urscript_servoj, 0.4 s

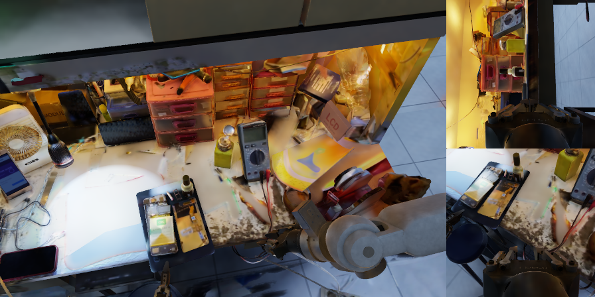R joints -11 44 -63 127 107 -20 61, 367 -25 100, 44 31 -84, 41 -91 -12, 29. L joints 77 -43 23 -77 42 13 -55, 418 227 1, 93 -37 0, 0 0 -100, 2. Camera 141 164 923, 53 -19 -83, -34 -94 0
servoj([-0.1980, 0.7755, -1.0969, 2.2081, 1.8642, -0.3493, 1.0668]) # right
rq_move(182) # right
servoj([1.3379, -0.7512, 0.4091, -1.3478, 0.7346, 0.2196, -0.9528]) # left
rq_move(249) # left

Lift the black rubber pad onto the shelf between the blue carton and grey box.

rq_move(183) # right
servoj([1.3579, -0.7068, 0.3984, -1.4260, 0.7206, 0.2464, -0.9333]) # left
rq_move(255) # left
